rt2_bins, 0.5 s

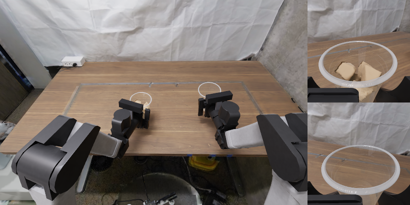R 516 -228 81, 99 8 -10, 9 -98 15, 70. L 475 88 53, 92 -34 -19, -35 -93 -2, 69. Camera 21 21 618, 69 1 -73, 0 -100 -1

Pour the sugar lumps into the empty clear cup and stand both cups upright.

0 127 127 112 140 133 123 22 129 129 118 129 128 129 27
